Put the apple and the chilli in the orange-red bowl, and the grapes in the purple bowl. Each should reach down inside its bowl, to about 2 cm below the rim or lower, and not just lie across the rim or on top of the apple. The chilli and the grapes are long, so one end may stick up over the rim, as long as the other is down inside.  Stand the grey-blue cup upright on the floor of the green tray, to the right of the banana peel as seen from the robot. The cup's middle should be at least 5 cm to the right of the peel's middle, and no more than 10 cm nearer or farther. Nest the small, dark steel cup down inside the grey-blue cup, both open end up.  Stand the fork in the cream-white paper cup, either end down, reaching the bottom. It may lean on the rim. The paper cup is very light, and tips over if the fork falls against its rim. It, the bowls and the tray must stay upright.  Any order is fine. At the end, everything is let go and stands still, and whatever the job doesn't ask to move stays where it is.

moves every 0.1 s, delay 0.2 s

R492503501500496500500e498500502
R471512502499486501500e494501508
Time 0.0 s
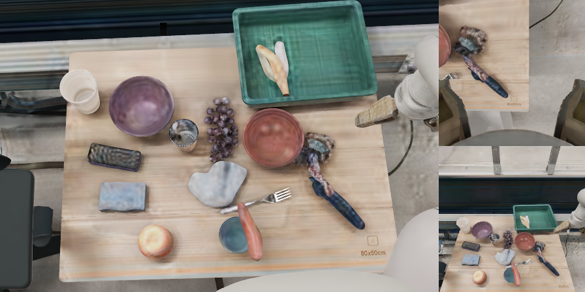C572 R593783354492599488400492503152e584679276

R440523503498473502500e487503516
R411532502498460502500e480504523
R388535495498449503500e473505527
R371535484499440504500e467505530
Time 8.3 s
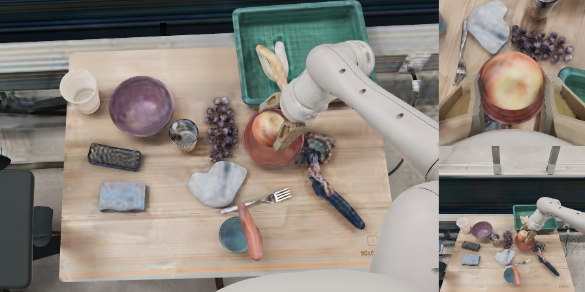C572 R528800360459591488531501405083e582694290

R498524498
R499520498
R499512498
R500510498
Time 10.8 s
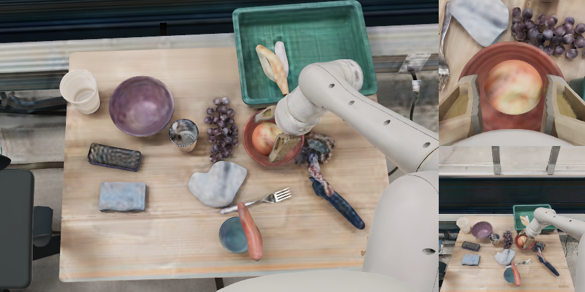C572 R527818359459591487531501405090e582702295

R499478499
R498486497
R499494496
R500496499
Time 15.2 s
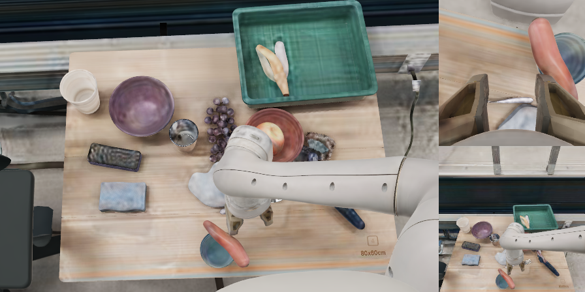C572 R517808306507597475596500527065e577685283

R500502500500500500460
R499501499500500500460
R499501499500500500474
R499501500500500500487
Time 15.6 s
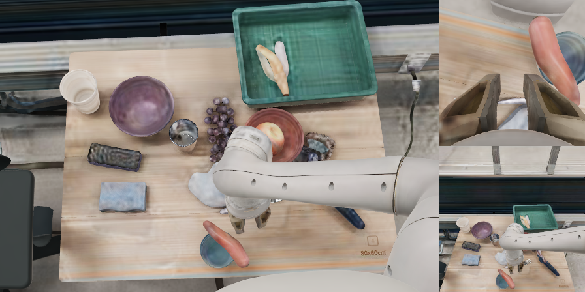C572 R517809306507597475596500527019e577686284

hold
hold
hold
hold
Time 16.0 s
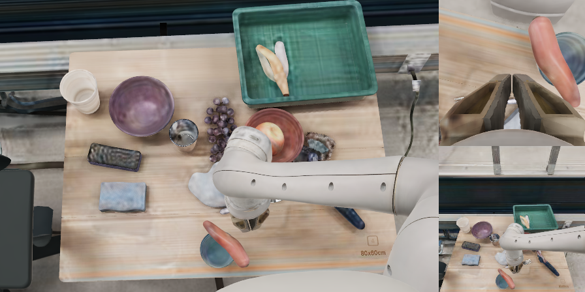C572 R517809306507597475596500527002e576685284

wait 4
R495484498500493500522
R491468495500486501522
R485471495501484501525
R484483495502484500515
R483491493501484500521
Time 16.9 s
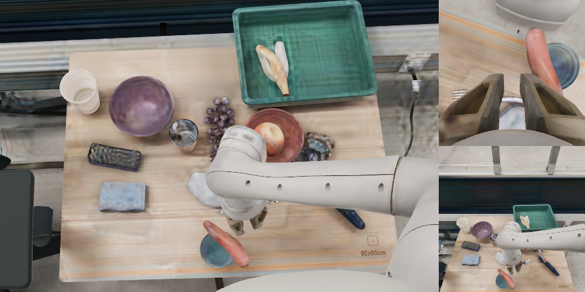C572 R515802304510597476592501539026e575683282

R484494493500487500515
R487495493500490499507
R492497496500493499500
R493498497500494500514
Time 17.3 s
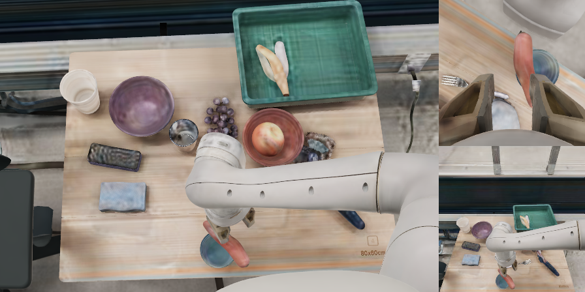C572 R508798301514597479583501556050e571680283

R493498497500494500514
R494498496500494500508
R495498497500495500500
R496498498500496499500
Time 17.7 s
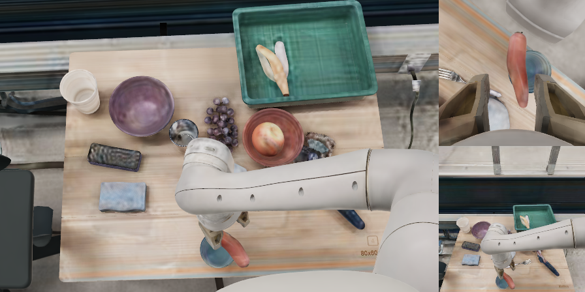C572 R505798300516597480577501563063e568680285

R496498498500496499500
R495498497500496500500
R496498498500496500500
R498498499e495495499
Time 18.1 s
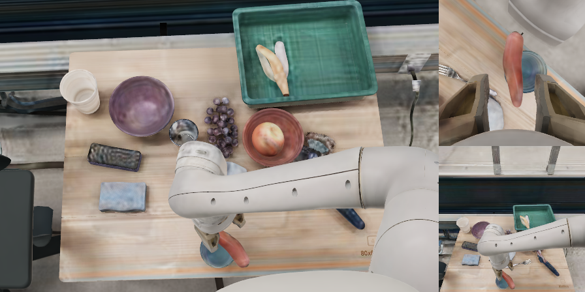C572 R503798299517597481574500567064e566680286

Re496495498
hold
hold
hold
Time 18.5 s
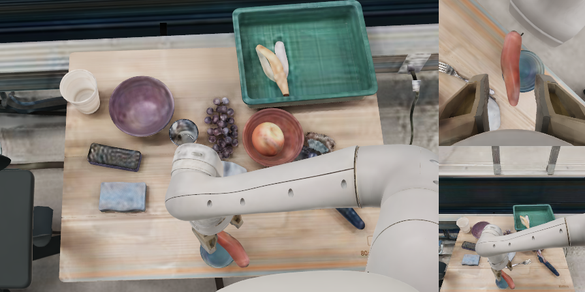C572 R503797299518597481572500569064e565680286

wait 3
R500510500
R500517500
R500518499
R500511499
R500509499
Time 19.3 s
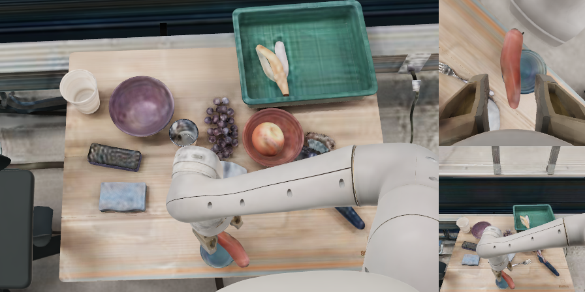C572 R503801299518597482572500570064e564681287

R500510500
R500510500
R500508499
R500507499
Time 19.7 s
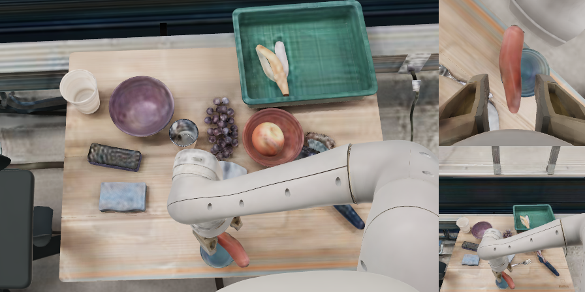C572 R503805299518597482572500570064e564683290

R500507500
R500506500
R500506499
R500506500
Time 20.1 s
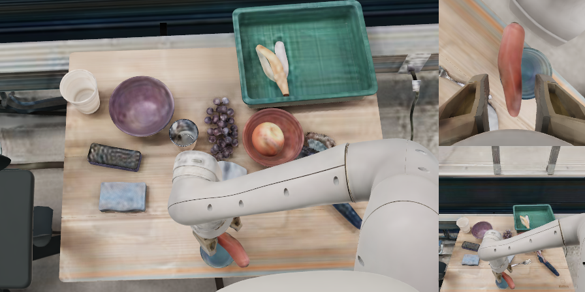C572 R503807299518597481572500570064e563684291

R501504500500500500460
R500502500500500500460
R500501500500500500460
R500500500500500500475
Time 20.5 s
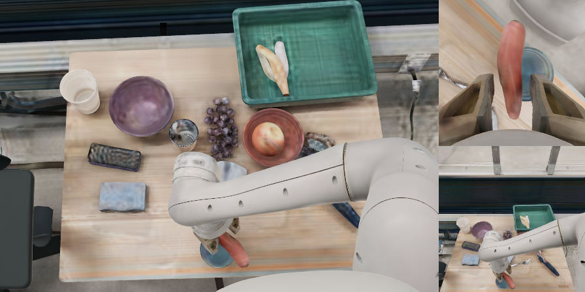C572 R503808299518597481572500570041e563685292

R500500500500500500476
R500501500500500500476
hold
hold
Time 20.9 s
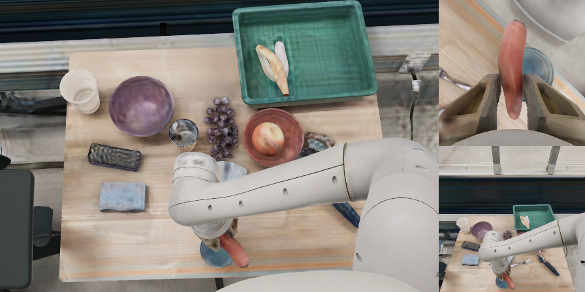C572 R503809299518597482572500570031e563685292

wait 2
R500494500
R500488499
R501487502
R502489506
R501494504
R501497502
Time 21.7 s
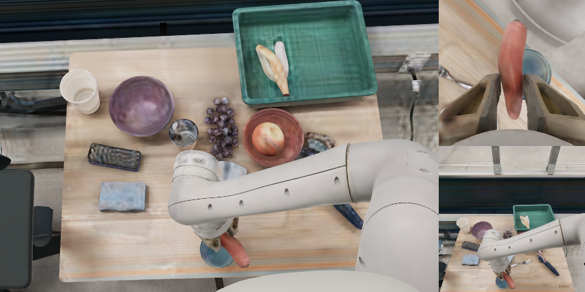C572 R503805299518597481571500570031e563684290

hold
hold
hold
hold
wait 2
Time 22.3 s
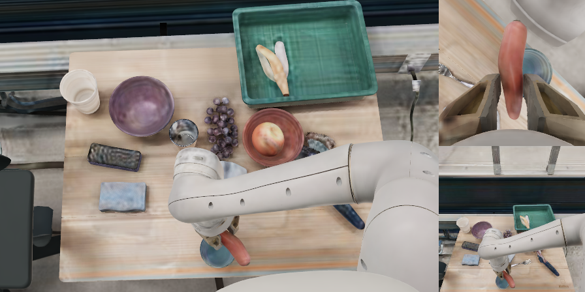C572 R503805299518597481571500570031e564683290

hold
R499501516502504503490e505501499
R503504558510514510490e518504493
R522503609520525516490e533507486
R559495643527531517490e543509479
R596484647531531513490e544509475
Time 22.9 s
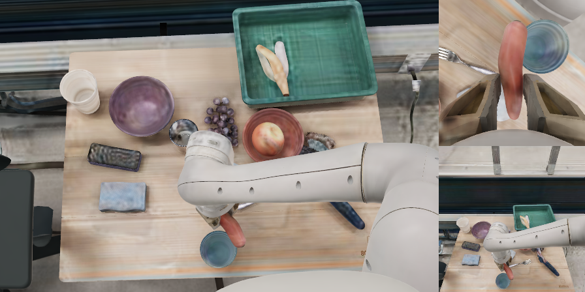C572 R503805317505599491580502560031e569683287

R568489581517518505490e526505484
R567488557514513502490e519505487
R557486553514510502490e516504489
R542493526507507500490e511502492
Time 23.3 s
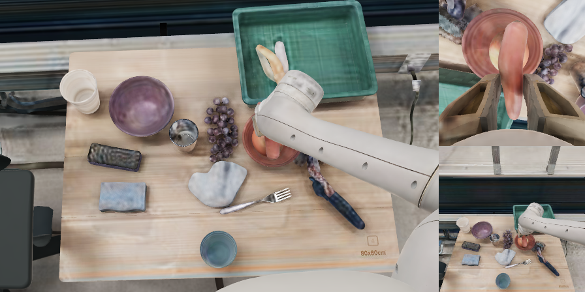C572 R529799366491596526595501531031e583686280

R506501504
R498502500
R498502499
R498502499
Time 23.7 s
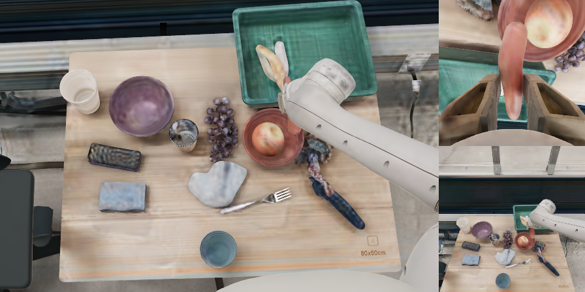C572 R542796376492593535597499523031e586687278

R497502500
R497502500
R498502499
R498502499
R497502500
R498502500
R498502499
R498502499
R497502500
R497502500
R498502499
R498502499
R497502500
R498502500
R498502499
R498502499
R497502500
R497502500
R498502500
R498502499
R498502499
R497513500
R497523500
R498520498
R498518498
R497518499
R497519498
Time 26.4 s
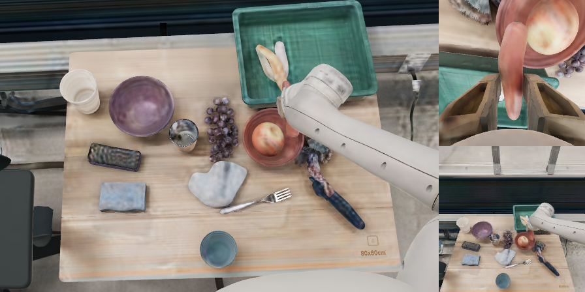C572 R542802377492593536597499523031e587690280

R497514499
R497512499
R496510499
R497510498
